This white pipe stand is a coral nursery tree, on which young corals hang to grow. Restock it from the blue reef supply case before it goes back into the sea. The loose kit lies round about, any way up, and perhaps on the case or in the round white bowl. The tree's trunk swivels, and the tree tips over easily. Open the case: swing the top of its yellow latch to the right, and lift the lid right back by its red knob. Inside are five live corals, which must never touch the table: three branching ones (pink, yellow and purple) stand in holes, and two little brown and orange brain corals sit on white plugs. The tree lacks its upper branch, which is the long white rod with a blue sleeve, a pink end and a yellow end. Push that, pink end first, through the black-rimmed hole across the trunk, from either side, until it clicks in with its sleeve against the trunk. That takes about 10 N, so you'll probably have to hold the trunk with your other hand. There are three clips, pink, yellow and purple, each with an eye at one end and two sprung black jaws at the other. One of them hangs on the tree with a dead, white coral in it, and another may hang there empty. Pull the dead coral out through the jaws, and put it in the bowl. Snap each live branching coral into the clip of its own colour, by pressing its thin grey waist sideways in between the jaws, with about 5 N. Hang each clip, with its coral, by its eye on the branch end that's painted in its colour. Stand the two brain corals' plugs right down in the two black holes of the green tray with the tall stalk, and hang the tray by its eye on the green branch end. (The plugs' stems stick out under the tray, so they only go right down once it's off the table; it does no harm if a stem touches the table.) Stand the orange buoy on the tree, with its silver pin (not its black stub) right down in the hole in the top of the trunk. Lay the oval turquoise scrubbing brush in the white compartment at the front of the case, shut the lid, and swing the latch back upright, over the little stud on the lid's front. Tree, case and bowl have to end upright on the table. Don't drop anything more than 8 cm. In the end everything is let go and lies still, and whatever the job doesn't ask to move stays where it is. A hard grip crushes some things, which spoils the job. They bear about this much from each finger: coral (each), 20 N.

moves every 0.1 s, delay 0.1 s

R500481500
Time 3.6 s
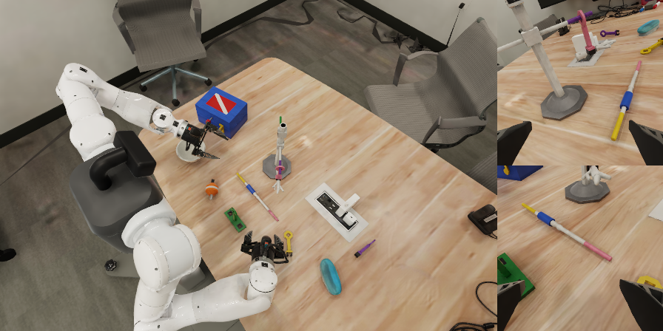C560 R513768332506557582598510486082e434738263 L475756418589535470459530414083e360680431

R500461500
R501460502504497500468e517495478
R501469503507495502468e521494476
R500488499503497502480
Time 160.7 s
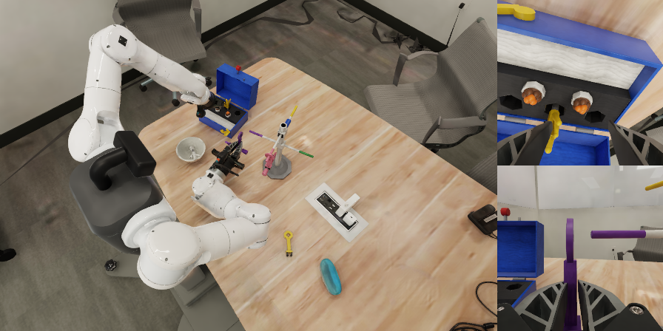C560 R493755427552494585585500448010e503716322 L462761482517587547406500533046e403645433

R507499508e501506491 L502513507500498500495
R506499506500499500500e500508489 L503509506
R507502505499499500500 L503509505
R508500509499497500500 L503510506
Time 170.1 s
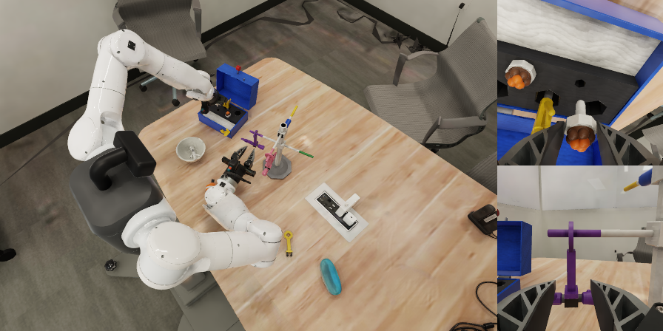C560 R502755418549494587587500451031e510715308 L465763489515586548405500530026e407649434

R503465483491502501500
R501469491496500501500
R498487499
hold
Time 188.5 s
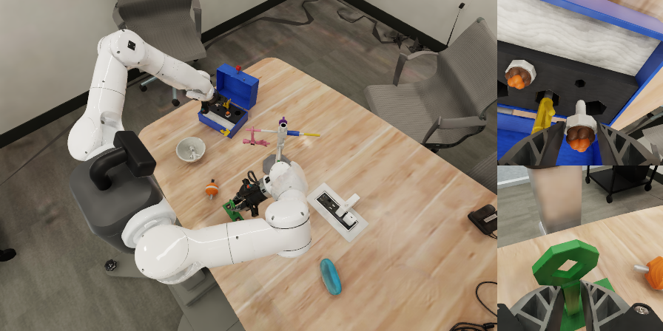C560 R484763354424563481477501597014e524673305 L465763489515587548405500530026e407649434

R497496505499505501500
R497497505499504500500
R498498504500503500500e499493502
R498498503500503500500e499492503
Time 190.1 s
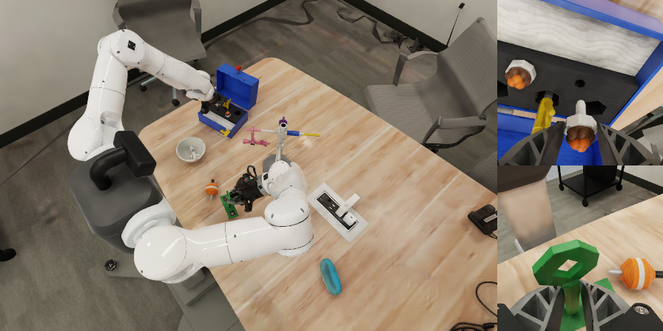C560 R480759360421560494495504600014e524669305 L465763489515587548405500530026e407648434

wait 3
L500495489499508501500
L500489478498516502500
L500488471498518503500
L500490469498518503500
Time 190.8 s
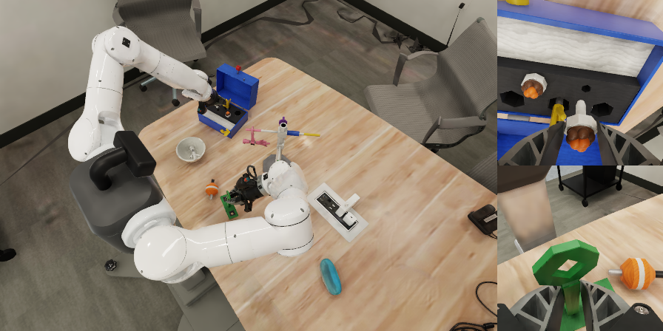C560 R480759360421560494495504600014e524668305 L465760482521588543412498547026e403644432

L501492466498518502500
L501493464498518502500
L500497477498511501500
L501497478499510501500
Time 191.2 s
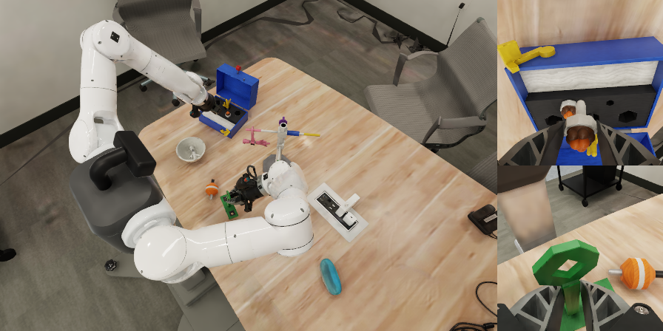C560 R480759360421560494495504600014e524668305 L465758471527589536424498564026e400639430

L503497470499514501500
L502498474498512501500
L502498475498511500500
L504498469499514500500
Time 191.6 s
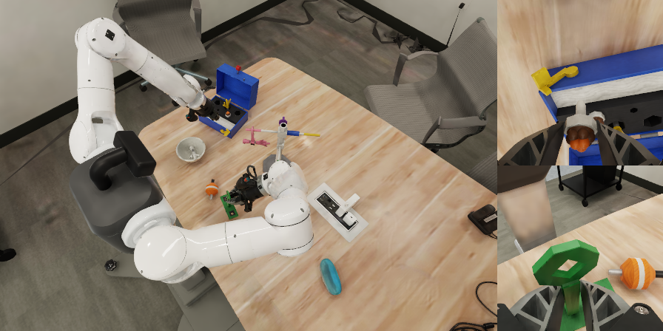C560 R480759360421560494495504600014e524668305 L466757461532590529435499576026e398636428

L503499472499512500500
L503500473499512500500
L504500468498514500500
L503500471498511500500
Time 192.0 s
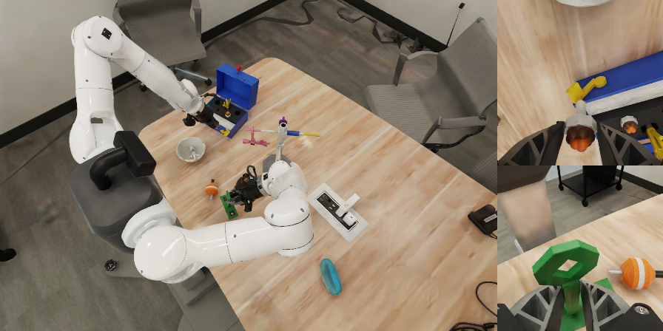C560 R480759360421560494495504600014e524668305 L468756449537590521451500587026e397634427

L504500472499511500500
L506500467498514500500
L505500471498513500500
L506500472499512499500
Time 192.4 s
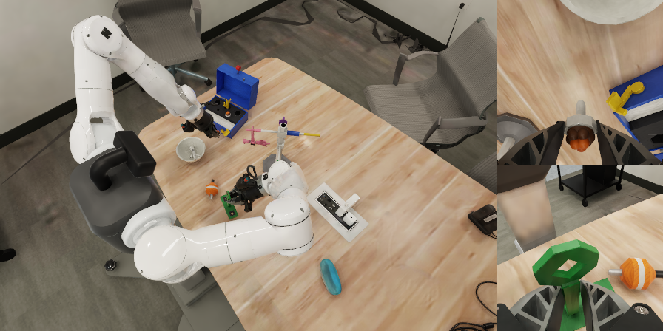C560 R480759360421560494495504600014e524668305 L469757436540591511467503594026e398632426

L507500466498514499500
L506501469498512499500
L505501470498512499500e503502501
L506502466498515499500
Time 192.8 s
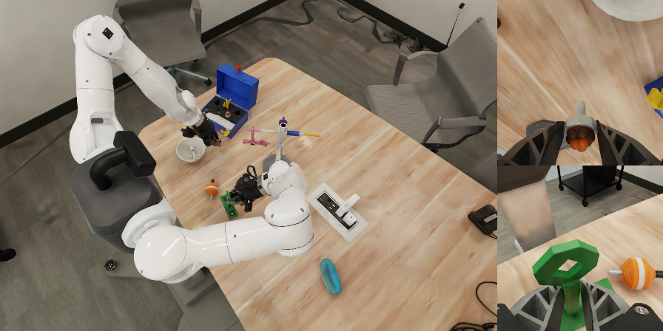C560 R480759360421560494495504600014e524668305 L471757423543590501486505599026e400632425

L506501470498512499500
L506501470499512499500
L507501465499515499500
L506502469498513499500
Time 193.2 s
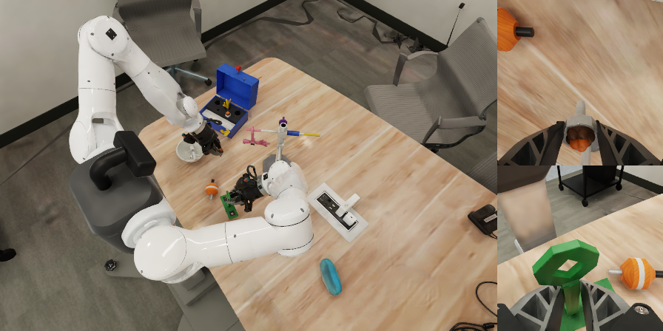C560 R480759360421560494495504600014e524668305 L473757412544590492503507600026e403632425

L506501470498512499500
L506501466499514499500
L505501469499512499500
L505502469499512499500
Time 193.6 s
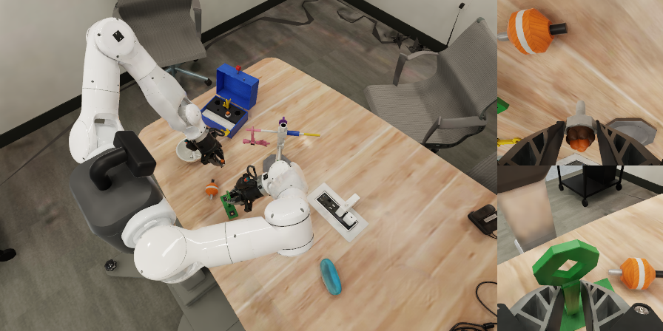C560 R480759360421560494495504600014e524668305 L476757400543589483521509597026e408633425

L506501465499514499500
L505501468499513499500
L505501468499513498500
L504501466499513498500
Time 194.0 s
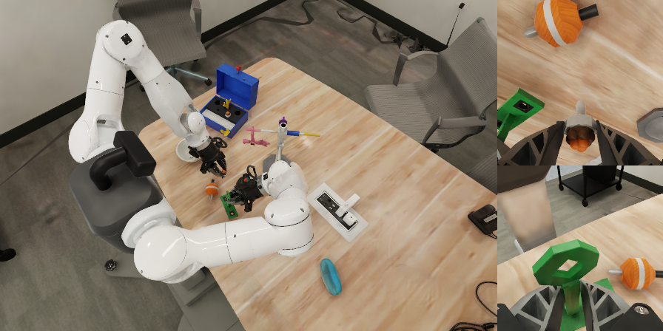C560 R480759360421560494495504600014e524668305 L478758386541587473540509591026e415634423

L503501467500513499500
L502501481500508500500
L502501485500506500500e506504500
L502501485500506499500e506504501
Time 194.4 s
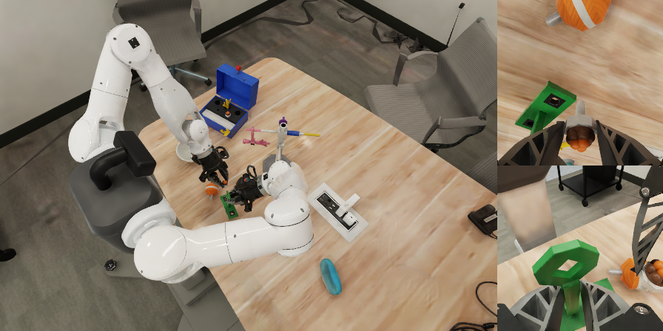C560 R480759360421560494495504600014e524668305 L479758377538587468551509586026e420634422

L502500484500506499500
L501500487500505499500
L501500489500504499500
L501501491500503500500
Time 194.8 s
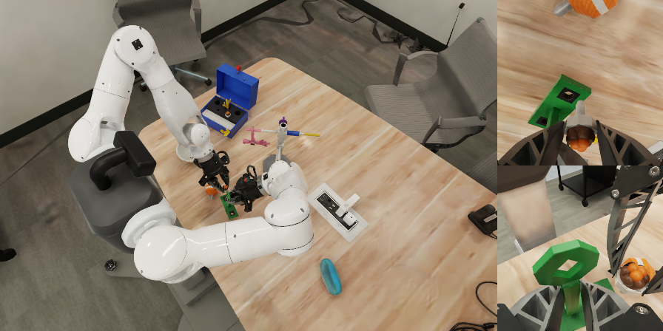C560 R480759360421560494495504600014e524668305 L479758372537586466557508582026e422636421

L501501492500503500500
L501500493
L501500493500503500500
L501501493500503499500
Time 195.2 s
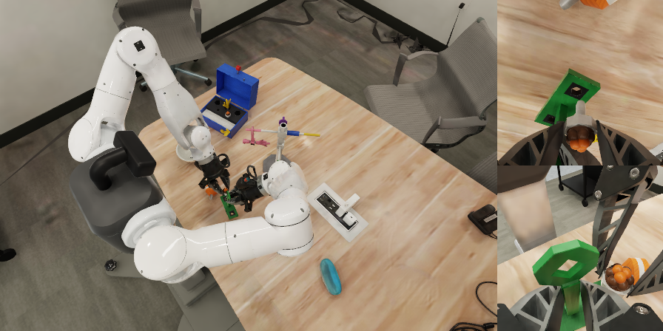C560 R480759360421560494495504600014e524668305 L480758369536586464559508580026e424636421

L500501495
L500500497
L500500498
hold
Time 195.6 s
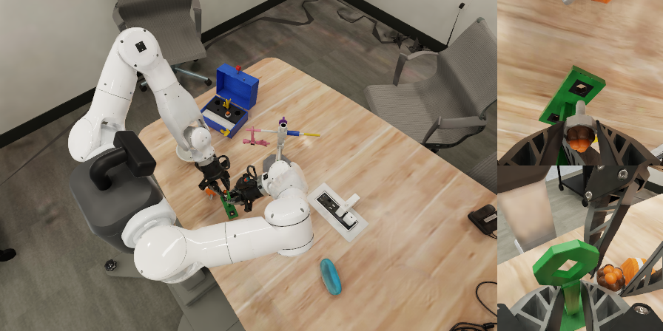C560 R480759360421560494495504600014e524668305 L480758367536586463561508579026e425636420

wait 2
L499505499501500499500
L498510499501500497500
L496511499
L496511500500500499500
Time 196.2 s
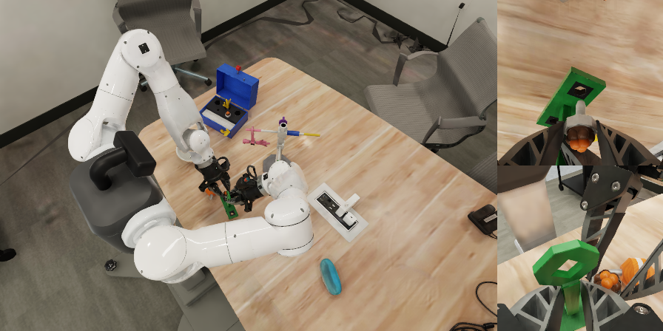C560 R480759360421560494495504600014e524668305 L480760367538585464561506579026e426638421

L499509501
L499508501
L500508501
L500508501
